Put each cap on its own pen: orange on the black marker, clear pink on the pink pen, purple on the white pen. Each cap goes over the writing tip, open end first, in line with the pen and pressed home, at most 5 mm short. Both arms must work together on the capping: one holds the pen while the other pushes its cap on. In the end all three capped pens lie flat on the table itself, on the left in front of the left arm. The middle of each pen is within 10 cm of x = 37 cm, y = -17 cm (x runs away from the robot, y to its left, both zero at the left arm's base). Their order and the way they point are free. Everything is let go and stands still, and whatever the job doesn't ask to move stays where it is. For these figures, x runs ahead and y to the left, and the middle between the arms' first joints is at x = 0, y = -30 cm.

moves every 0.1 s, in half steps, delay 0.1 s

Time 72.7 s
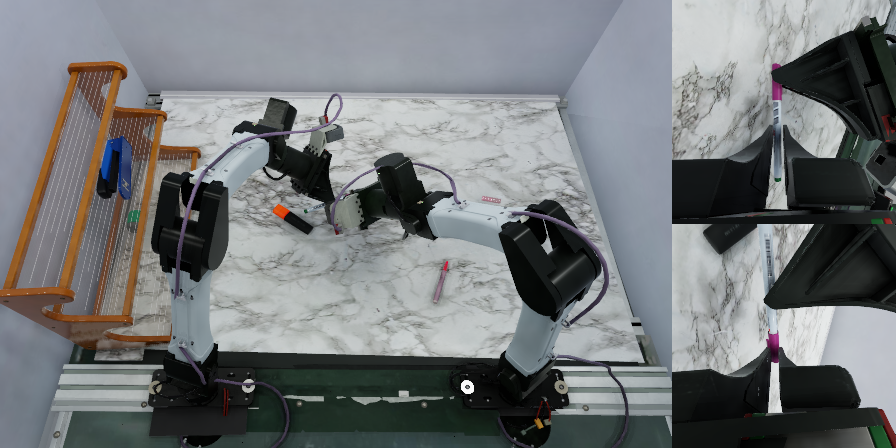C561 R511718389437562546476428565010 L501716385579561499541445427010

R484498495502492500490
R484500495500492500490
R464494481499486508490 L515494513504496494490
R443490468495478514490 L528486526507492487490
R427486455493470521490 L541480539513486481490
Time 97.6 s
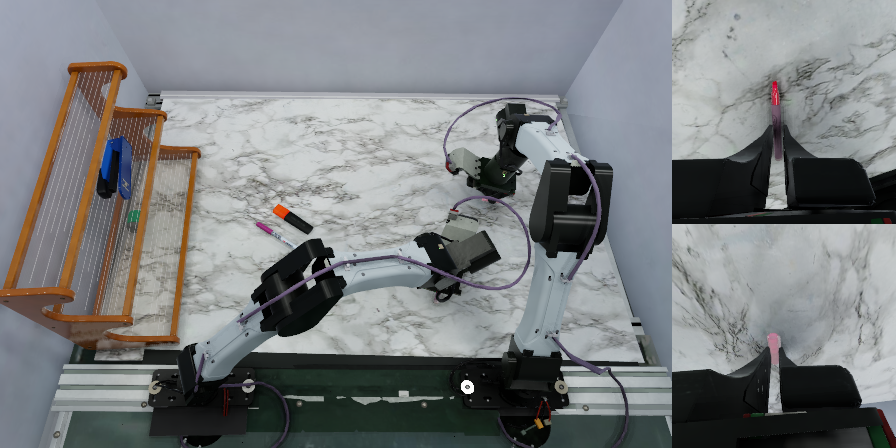C561 R594737396482598502518501598011 L559736345526585546593491465011

R483410483516486503490 L482406495494506496490
R469406482533476506490 L464388501487514489490
R456410475543468509490 L450372508485524481490
R457434485539470509490 L457386513486520479490
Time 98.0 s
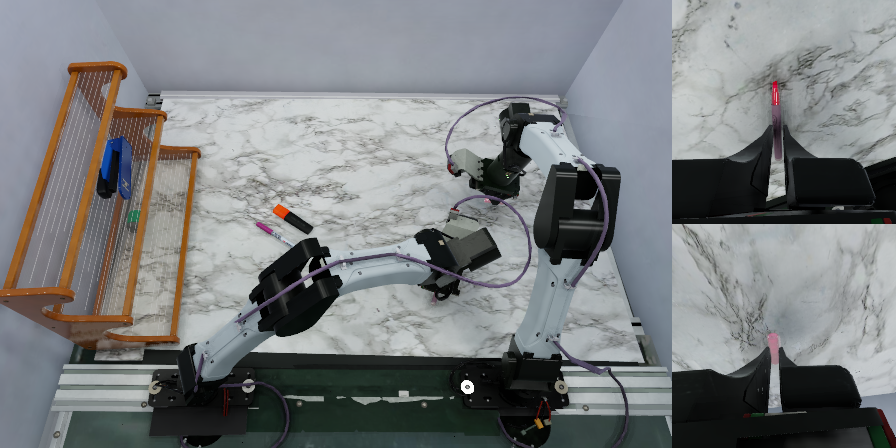C561 R592730390481598505513497599011 L556729343528588539591489460011

R452458498543466511490 L445414516484524477490
R450474504547464513490 L443452510480532477490
R443482490549460514490 L430486499476540478490
R437472493555456516490 L434484505476542472490
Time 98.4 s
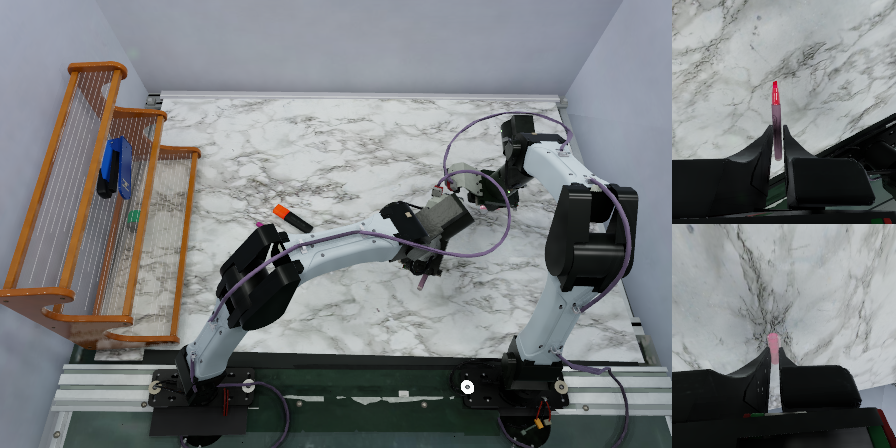C561 R587730383476596514501486599011 L545723346537589527586479453011

R432462505563454515490 L445472512477544464490
R430464505565454515490 L453464510479546459490
R422468500563454515490 L456466505479548457490
R415466494563454515490 L452472502479548459490
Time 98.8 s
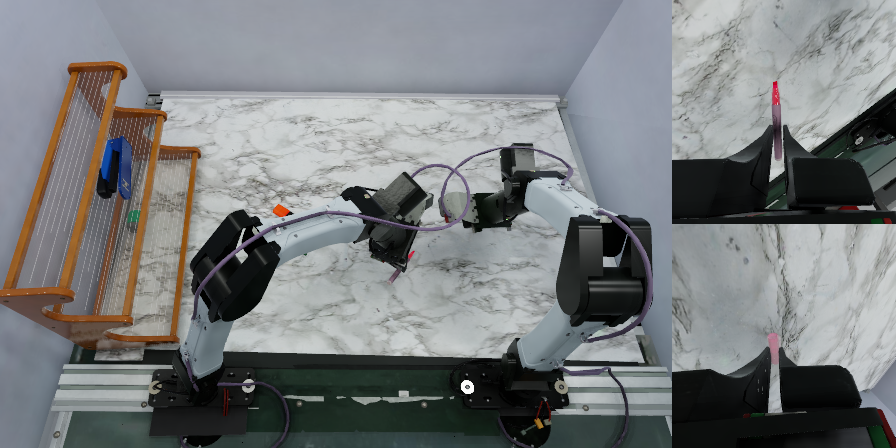C561 R579730376466590528484466593011 L534724349549587508575463446011

R407462493561458516490 L460474499481546461490
R403460491557462516490 L468474496483542463490
R405456493551466514490 L475474492484540467490
R416456498543476513490 L487482487484534473490
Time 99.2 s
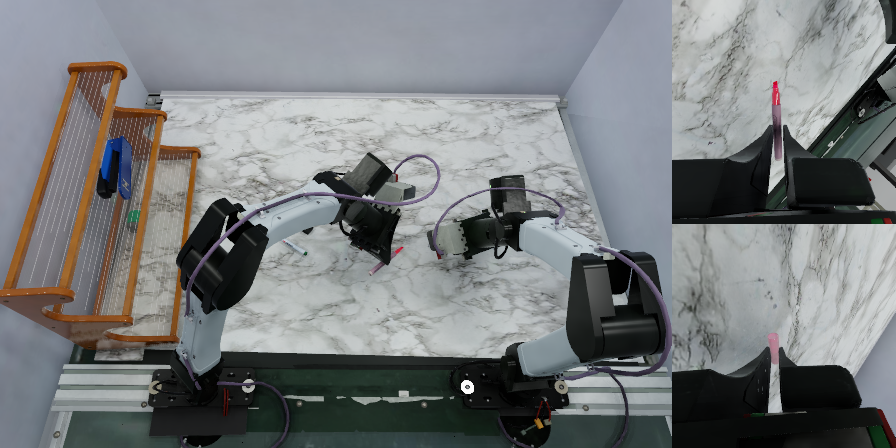C561 R567731369456582537471448581011 L528723353560579493560449438010

R428456501533484512490 L495488486482530479490
R440460504527492510490 L505492492485524481490
R454464505521498508490 L510488495487520483490
R466470504517500507490 L508486495487516485490
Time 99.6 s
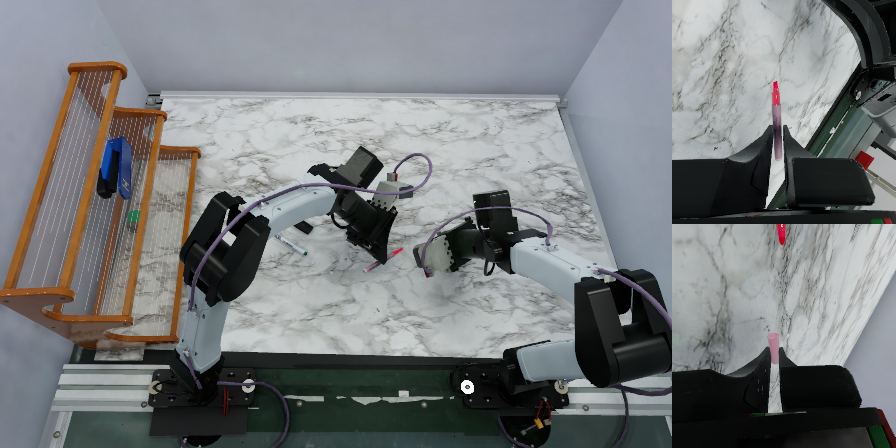C561 R558729367450577540466440573011 L528724352563575482550442435010

R474472506514502505490 L506482498489512487490
R477472508514502505490 L504484498489510487490
R476474506514502505490 L502486496489508489490
R478476504514502505490 L502486498489508489490
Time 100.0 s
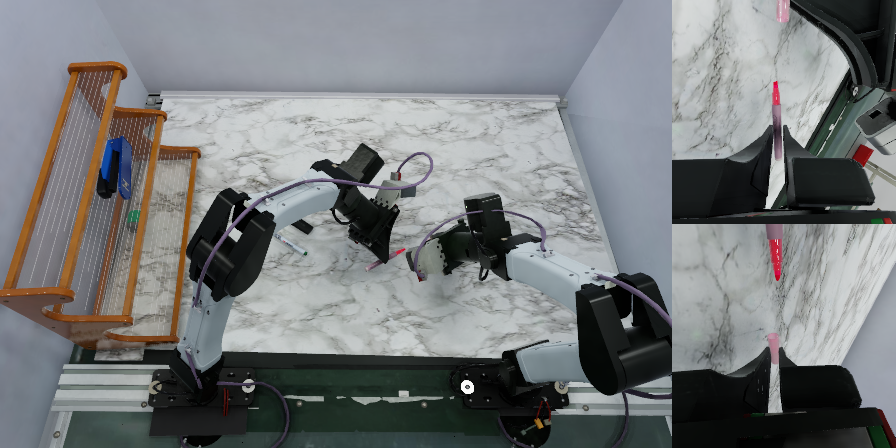C561 R555728365450576541466440572011 L529724353565573478546440435010

R478474504514502505490 L502486500489508489490
R482474507512502505490 L502484498491508489490
R487472511512502505490 L500484496491506491490
R491474515512502505490 L500484494491504491490
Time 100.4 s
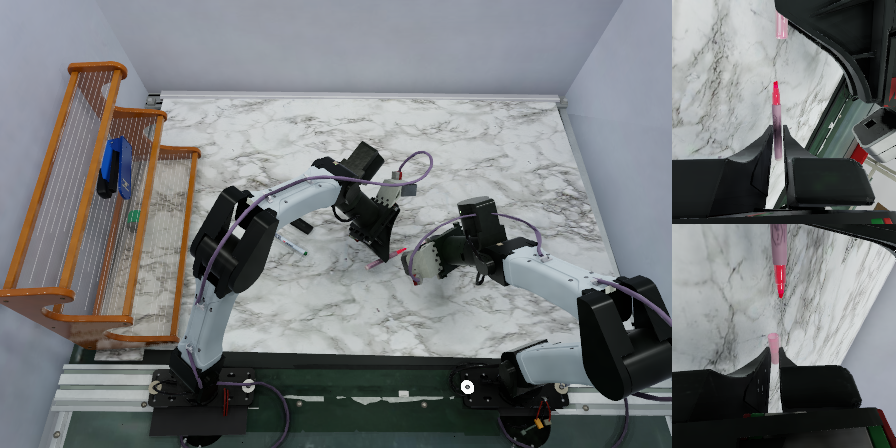C561 R553728364450576541466439572011 L529724353565572476544438435010

R493474515512502505490 L502484496493504492490
R491474515512500505490 L502486496493502492490
R491474515512500505490 L502486496493502492490
R491474515512500505490 L500486496493502492490
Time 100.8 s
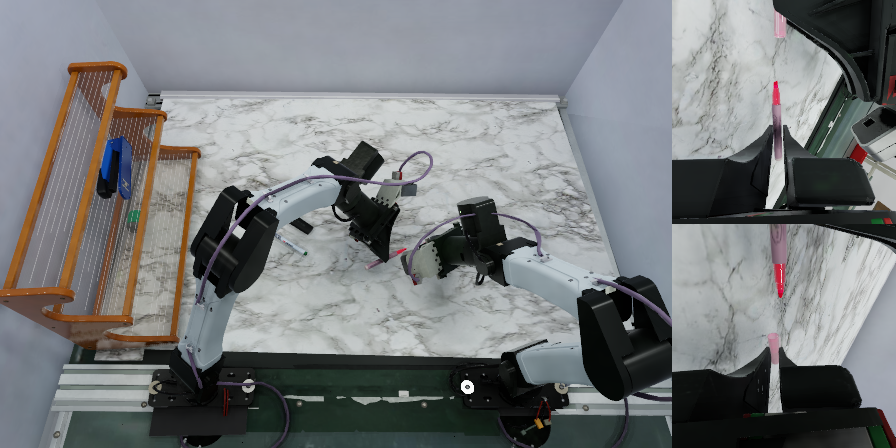C561 R553728364450576541466439572011 L529724353565572475543438435010

R491474515512500505490 L500486496493502492490
R491474515512500505490 L502486496493502492490
R491476513512500503490 L500486496493502492490
R493482511510500503490 L500486496493502492490
R496490506 L500486496493502492490
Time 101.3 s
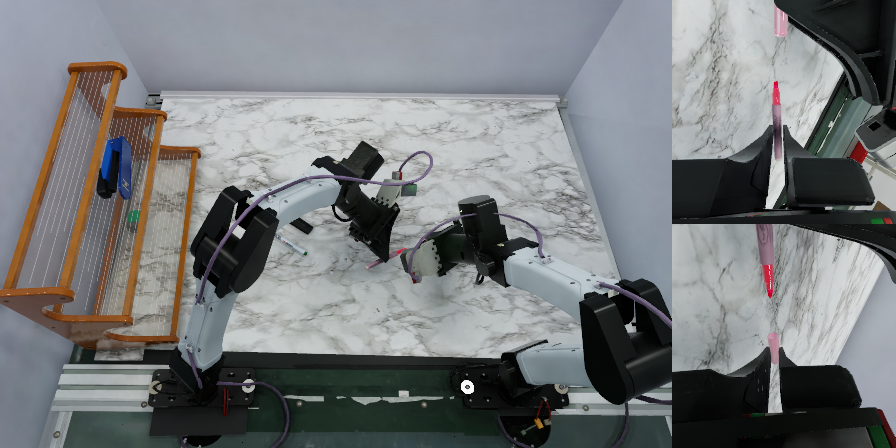C561 R552725365449573544467435569011 L529724353565572475543438435010

L500486496493502492490
L500486496493502492490
L500488496493502492490
L502490498496502494490
